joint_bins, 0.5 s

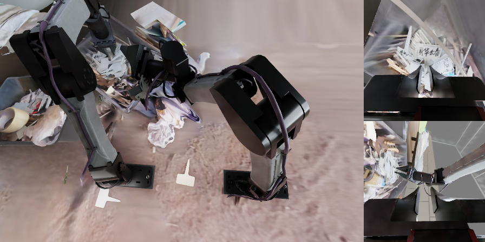R joints 42 121 66 56 -38 -99, 376 214 183, 17 99 2, -17 1 98, 30. L joints 12 138 124 -56 -12 -5, 499 365 51, 29 27 -92, 34 -92 -16, 20. Camera 40 -7 573, 29 7 -95, 6 -100 -5

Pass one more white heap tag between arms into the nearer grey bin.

128 128 128 128 128 128 89 132 115 125 130 129 129 0
